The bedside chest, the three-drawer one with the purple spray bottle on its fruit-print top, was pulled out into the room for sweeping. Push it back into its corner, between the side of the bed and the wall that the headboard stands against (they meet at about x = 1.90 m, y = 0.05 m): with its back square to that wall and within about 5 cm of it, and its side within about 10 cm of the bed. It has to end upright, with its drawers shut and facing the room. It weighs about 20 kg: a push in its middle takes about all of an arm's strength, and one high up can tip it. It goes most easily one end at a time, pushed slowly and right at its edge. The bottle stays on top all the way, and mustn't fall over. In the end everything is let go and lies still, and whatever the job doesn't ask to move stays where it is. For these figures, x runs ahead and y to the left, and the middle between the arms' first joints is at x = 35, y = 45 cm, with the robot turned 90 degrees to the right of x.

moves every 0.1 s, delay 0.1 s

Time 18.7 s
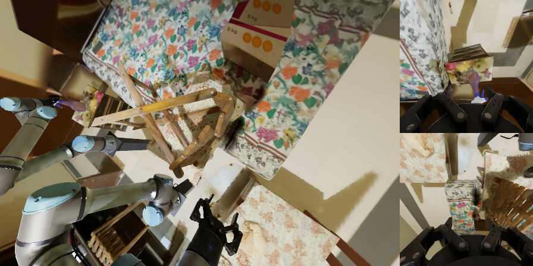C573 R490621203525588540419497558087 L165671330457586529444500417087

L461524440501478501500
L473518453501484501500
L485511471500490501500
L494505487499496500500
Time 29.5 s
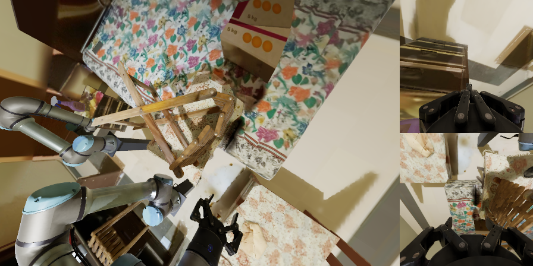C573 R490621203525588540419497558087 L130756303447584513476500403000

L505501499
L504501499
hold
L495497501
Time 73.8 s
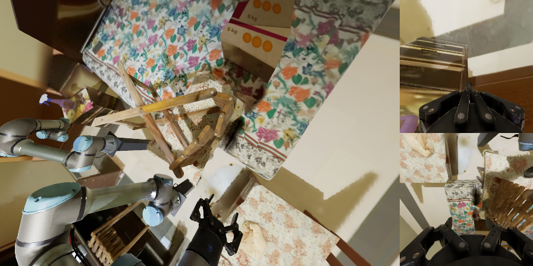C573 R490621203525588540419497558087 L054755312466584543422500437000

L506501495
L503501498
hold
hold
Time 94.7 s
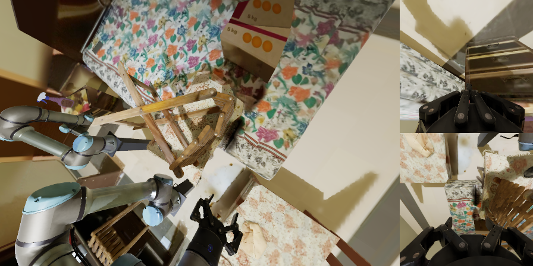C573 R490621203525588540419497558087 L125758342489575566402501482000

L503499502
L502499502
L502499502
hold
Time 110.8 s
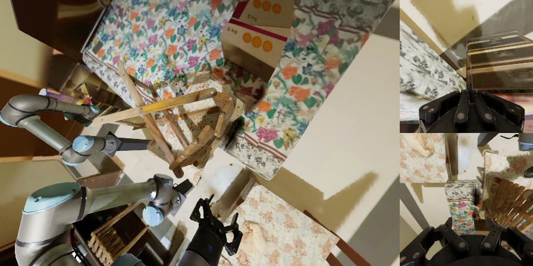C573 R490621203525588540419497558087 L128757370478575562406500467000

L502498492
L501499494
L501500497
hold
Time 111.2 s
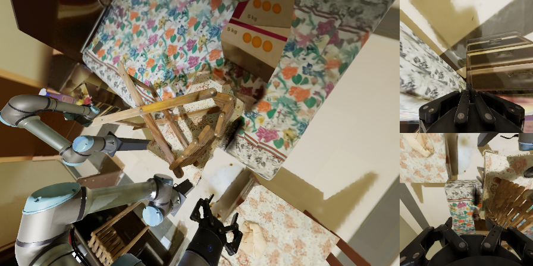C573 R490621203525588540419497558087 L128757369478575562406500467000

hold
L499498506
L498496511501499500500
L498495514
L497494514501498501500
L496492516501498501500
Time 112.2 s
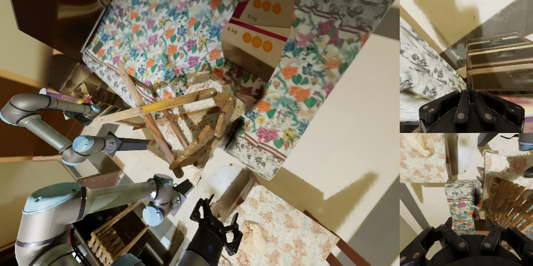C573 R490621203525588540419497558087 L128758372477576561407501464000

L500498493
L499497496
L499497497
L499497501
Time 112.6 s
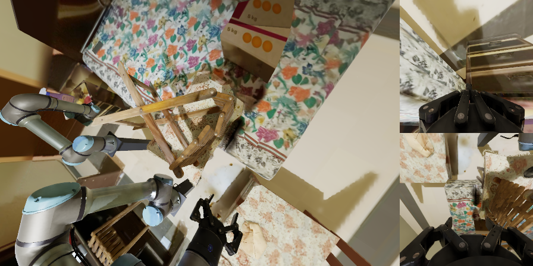C573 R490621203525588540419497558087 L129759371478576561407501464000

L499494506502500502500
L498490511503500502500
L498489515503500502500
L497492515501499501500
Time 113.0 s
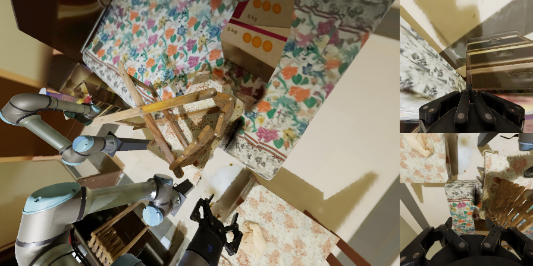C573 R490621203525588540419497558087 L128757373476575562407500464000

L496491516501498501500
L495489518502498501500
L500500500500500500500
L500500500
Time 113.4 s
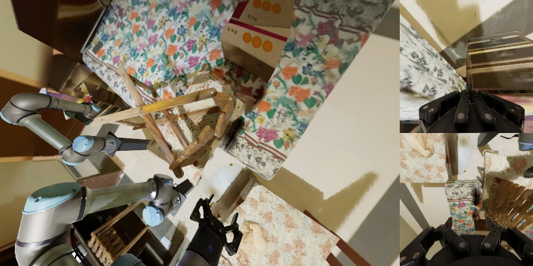C573 R490621203525588540419497558087 L129758374476575561407501463000

L500497497
L500497497
L500498498
L499498501
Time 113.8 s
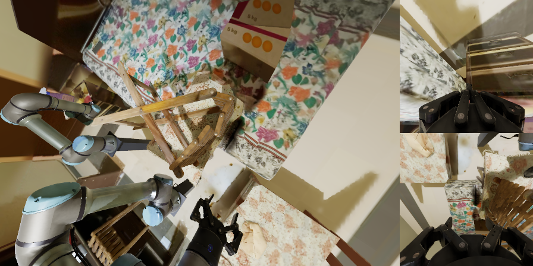C573 R490621203525588540419497558087 L129758373477575561407500464000

L499498501
L499495506501500501500
L498492511502499501500
L498490515
L497490516502498501500
L496490517
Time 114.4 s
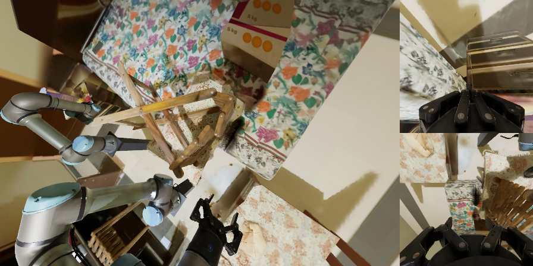C573 R490621203525588540419497558087 L129757375476575561407501463000

L495488518502498501500
L500500500500500500500
L500500500
L502500491
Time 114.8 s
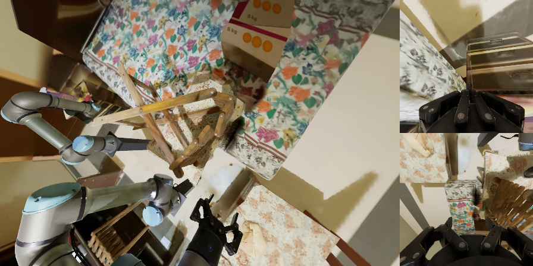C573 R490621203525588540419497558087 L129758376475576561408501461000

L501500494
L501502496
L500502499
L500500505
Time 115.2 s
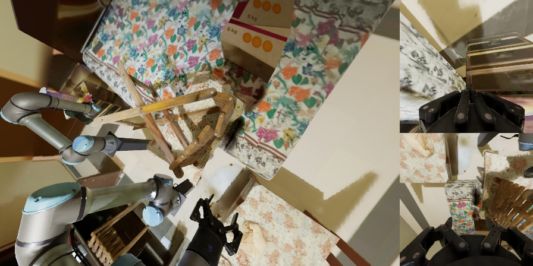C573 R490621203525588540419497558087 L129757375475575561407501462000

L500498511501500500500
L501496515
L499495515501498501500
L497495515500497501500
L500500500500500500500
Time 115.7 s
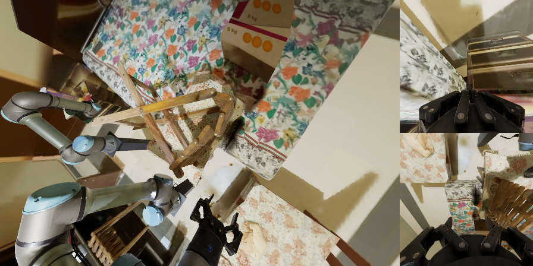C573 R490621203525588540419497558087 L129758377475575561408501461000

L500500500
L503499490
L501500493
L501501497
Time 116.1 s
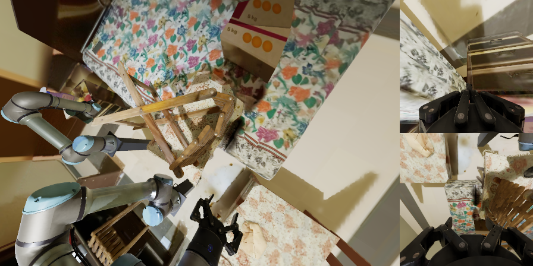C573 R490621203525588540419497558087 L129758377475575561408501461000

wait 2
L500498505500499500500
L499496510501499501500
L499494514
L497492515501498501500
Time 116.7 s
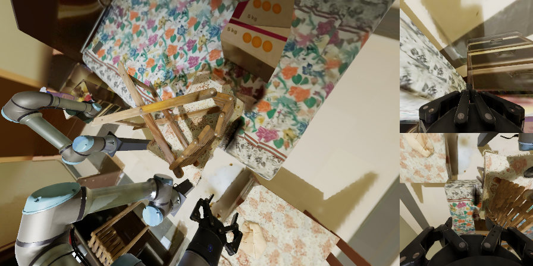C573 R490621203525588540419497558087 L129757378474575561408501461000

L496493516501497501500
L500500500500500500500
hold
L501498496
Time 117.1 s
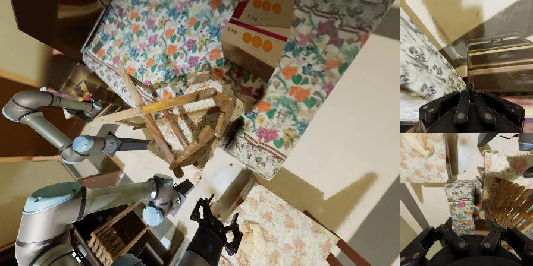C573 R490621203525588540419497558087 L130759379474576560409501459000

L500498498
L500498498
L500498501
hold
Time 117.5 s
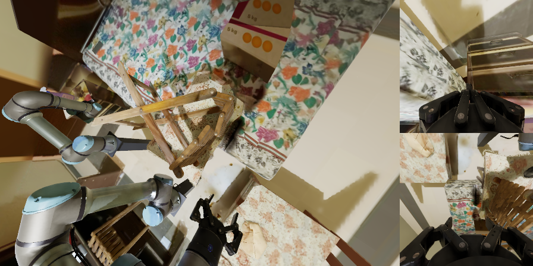C573 R490621203525588540419497558087 L130758378474576560408501460000

L497495505501500501500
L494491509502501501500
L493489512502501502500
L494490513502500501500
L493489515502498501500
L500500500500500500500
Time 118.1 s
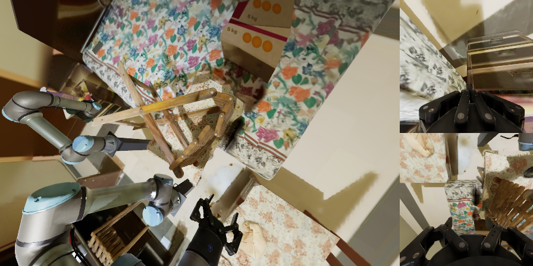C573 R490621203525588540419497558087 L129758379474575561408500461000

L500500500
L506502487
L504502490
L501501497
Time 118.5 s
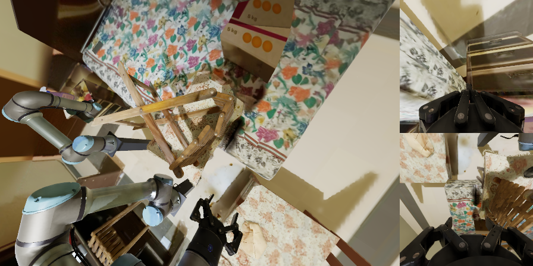C573 R490621203525588540419497558087 L130758378474575561408500461000

hold
hold
L498497504
L495493509501500500500
L494491511
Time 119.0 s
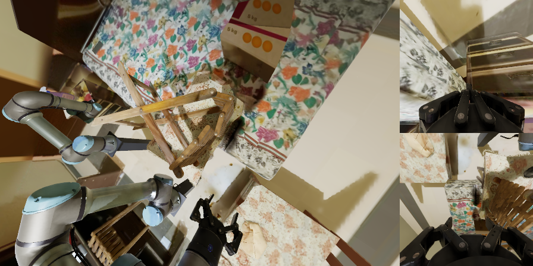C573 R490621203525588540419497558087 L130759378474575560408500461000

L494490514502498501500
L495491514501497501500
L495492515501497501500
L500500500500500500500
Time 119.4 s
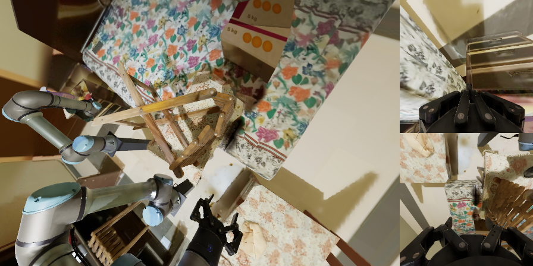C573 R490621203525588540419497558087 L128758380473575560409501459000

L500500500
L503499490
L501500496
L501499497
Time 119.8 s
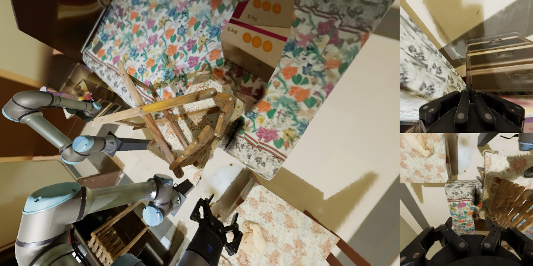C573 R490621203525588540419497558087 L129758379473576560409501459000

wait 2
L499496506501501501500
L499493511502501501500
L498491516502500502500
L498492516501498501500
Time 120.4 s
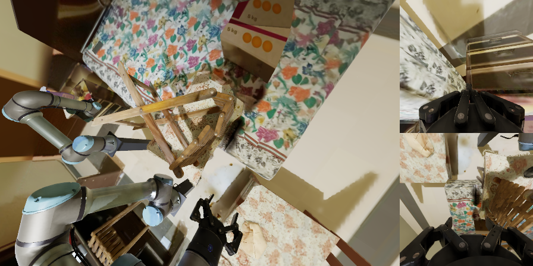C573 R490621203525588540419497558087 L129757381473575561409500459000

L496491517
L500500500500500500500
hold
L501498494
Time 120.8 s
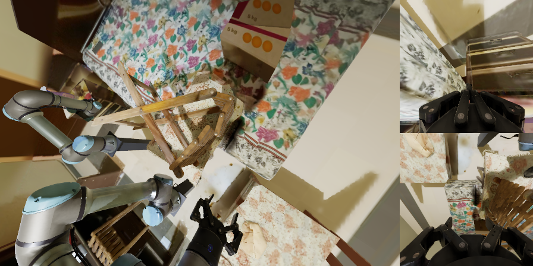C573 R490621203525588540419497558087 L129759382473576559409500458000

L501497494
L501498495
hold
L499496505
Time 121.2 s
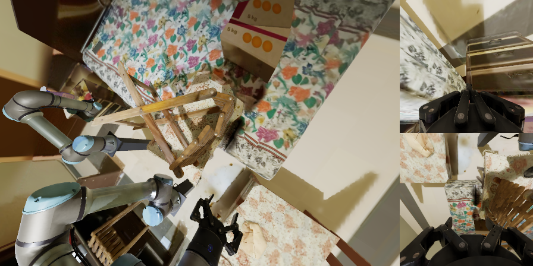C573 R490621203525588540419497558087 L129758380473575560409500459000

L498493511502500501500
L498490515
L496490516502498501500
L495491517501497501500
L494488518502497501500
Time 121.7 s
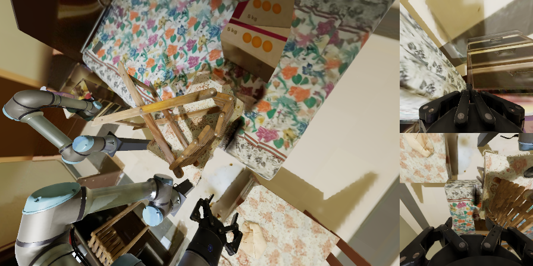C573 R490621203525588540419497558087 L129758382472575560409500458000

L500500500500500500500
L500500500
L502500489
L501499491
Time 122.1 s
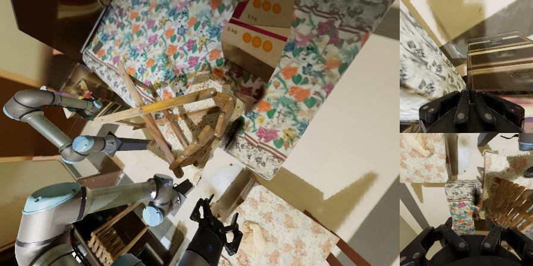C573 R490621203525588540419497558087 L129758383472575560410501457000

L501499498
hold
hold
L499496506501499501500
L497493511
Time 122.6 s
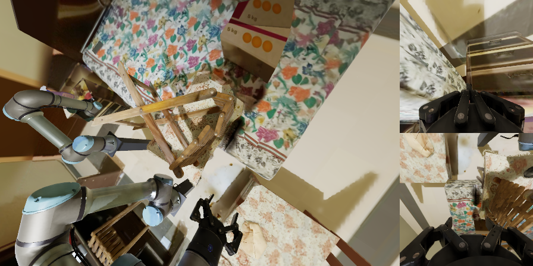C573 R490621203525588540419497558087 L129758382472575560409500458000

L496491514
L495492514501498500500
L495492514501497500500
L494490516502497501500
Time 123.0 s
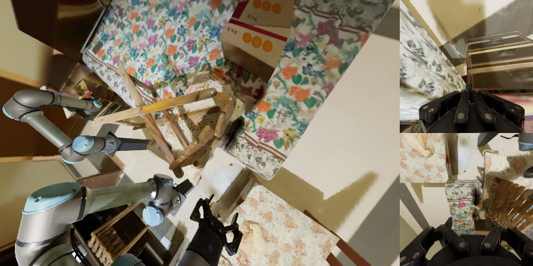C573 R490621203525588540419497558087 L129757384472575559410500456000

L500500500500500500500
L500500500
L503500491
L501500495
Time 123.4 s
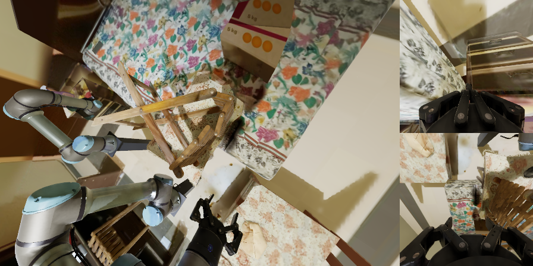C573 R490621203525588540419497558087 L129758385471576559410501456000

L500499497
hold
L498497505501500501500
L498494511502500501500
L497492514
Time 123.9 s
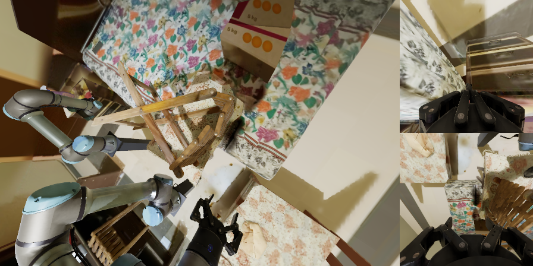C573 R490621203525588540419497558087 L129757384471575559410500456000

L497494514501499501500
L495493515501497501500
L500500500500500500500
L500500500
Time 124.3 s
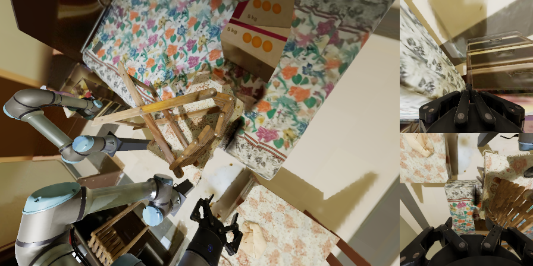C573 R490621203525588540419497558087 L129757386470575559411501455000

L504502488
L504502489
L501501497
hold
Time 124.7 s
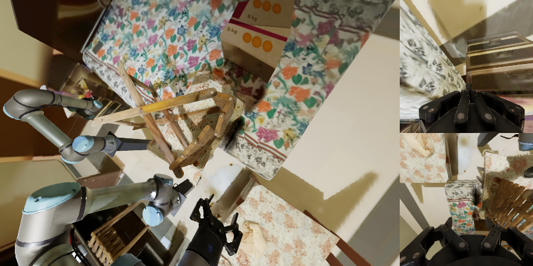C573 R490621203525588540419497558087 L130757384471575559410501456000

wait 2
L498499505500499500500
L496497511501499501500
L496496513
L497496513501498501500
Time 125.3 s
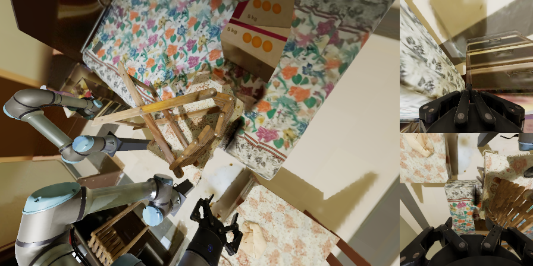C573 R490621203525588540419497558087 L129757386470575559411500455000

L496496513500497500500
L495493515501497500500
L500500500500500500500
L500500500
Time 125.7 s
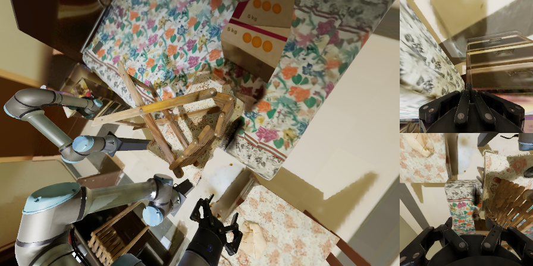C573 R490621203525588540419497558087 L128757388469575558412500453000

L503499491
L502500492
L501501497
hold
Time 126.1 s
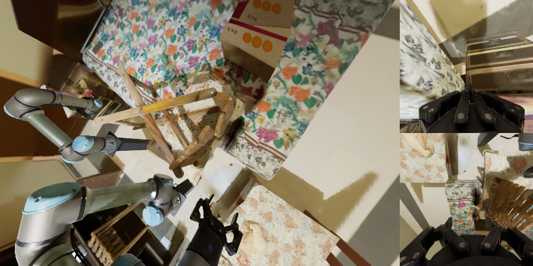C573 R490621203525588540419497558087 L129757387469575559412500453000

L500499505
L500497511501500500500
L500496515
L498495516501498500500
L495493516501497501500
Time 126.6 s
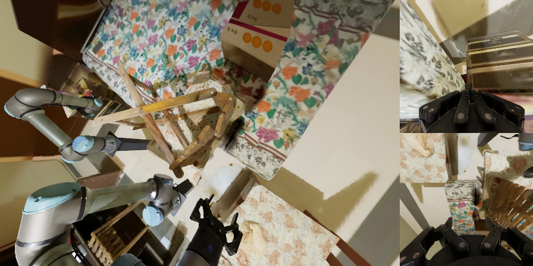C573 R490621203525588540419497558087 L129757389469575558412501453000

L494490517502497501500
L500500500500500500500
L500500500
L503500491
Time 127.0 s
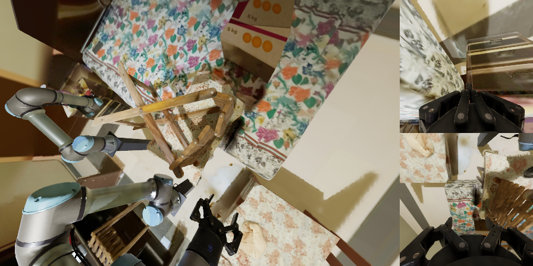C573 R490621203525588540419497558087 L129758391469576557413501451000

L502499493
L501498498
hold
L498495506501499501500
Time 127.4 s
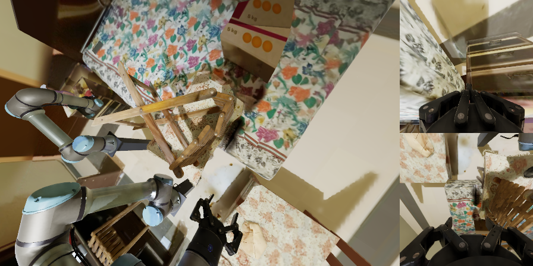C573 R490621203525588540419497558087 L129758389469576558412501452000

L497492511
L497489515502499502500
L496490515502498501500
L495490515502497501500
L493490516502497501500
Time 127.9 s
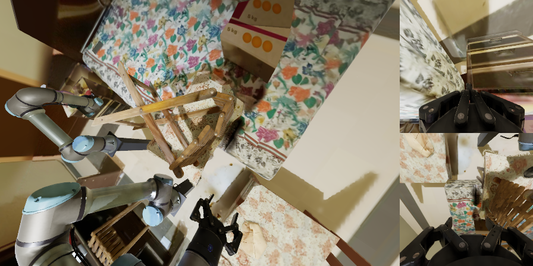C573 R490621203525588540419497558087 L129757392468575558413500451000

L500500500500500500500
L500500500
L503500492
L502499493
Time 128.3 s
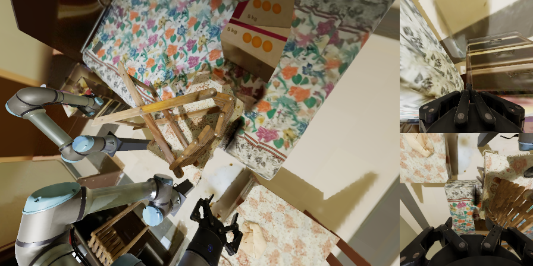C573 R490621203525588540419497558087 L129758392468575557413500450000

L501498498
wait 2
L499496506501500501500
L498493511
L498491514502500501500
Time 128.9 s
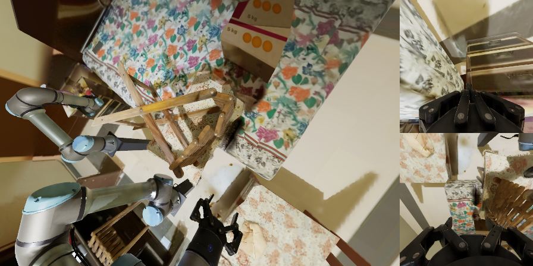C573 R490621203525588540419497558087 L129758391467575557413500450000

L497493513501498501500
L496494512
L494493514501497501500
L494492515502498501500
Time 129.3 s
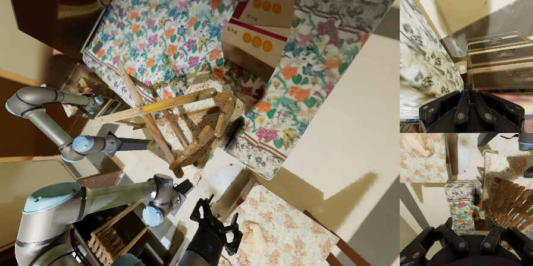C573 R490621203525588540419497558087 L129757394466575556414500449000

L493491516502497501500
L500500500500500500500
L500500500
L503500489
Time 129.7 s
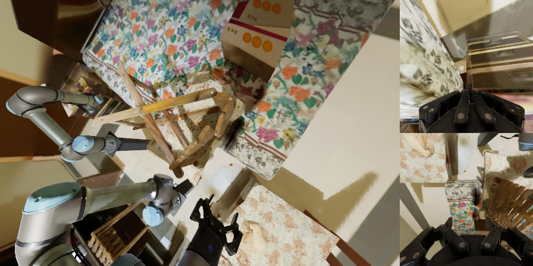C573 R490621203525588540419497558087 L128757396466576556415500447000

L501499492
L500498497
L499498501
L499498501
